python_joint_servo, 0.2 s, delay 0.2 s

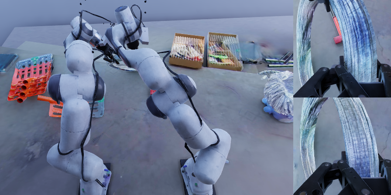R joints -124 -44 133 -55 21 87 -72, 635 20 341, 3 -18 -98, -100 1 -4, 49. L joints -23 35 35 -75 -57 82 -53, 655 148 320, -18 -65 -73, -93 36 -9, 48. Camera -188 -17 1093, 56 -1 -83, -4 -100 -2
right.servo_j([-2.171, -0.777, 2.323, -0.956, 0.360, 1.516, -1.254])
right.gripper.move(0.049)
left.servo_j([-0.393, 0.609, 0.608, -1.306, -0.992, 1.430, -0.928])
left.gripper.move(0.048)

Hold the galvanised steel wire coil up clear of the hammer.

right.servo_j([-2.146, -0.709, 2.311, -1.114, 0.364, 1.614, -1.301])
right.gripper.move(0.010)
left.servo_j([-0.430, 0.603, 0.611, -1.291, -0.958, 1.449, -0.965])
left.gripper.move(0.009)
